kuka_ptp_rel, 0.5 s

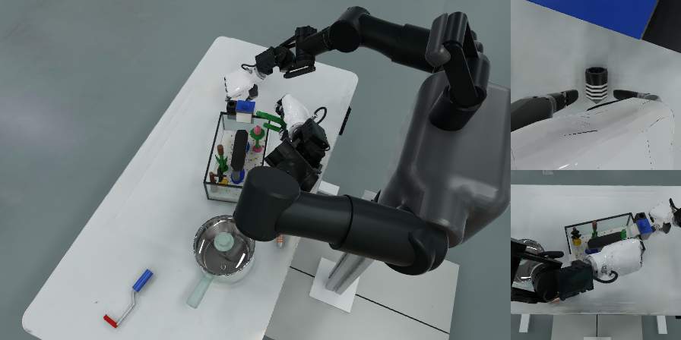R joints 83 -6 -68 37 -45 -14 14, 545 -221 37, 0 0 -100, 83 56 0, 38, tips -30 95 192, -31 166 205, -32 117 142, -51 122 141, -69 129 139. L joints -103 19 22 -114 114 -2 28, 329 -60 211, 47 -17 -87, 0 -98 19, 14, tips 12 105 198, 12 153 207, 20 115 147, 38 118 146, 56 125 146. Camera 148 525 1002, 21 -46 -86, -91 -41 0

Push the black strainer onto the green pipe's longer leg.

R: PTP_REL {A1 -2.45, A2 0.91, A3 0.15, A4 -3.16, A5 0.16, A6 0.35, A7 0.53}
R: GRIP(43.9)
L: GRIP(0.0)
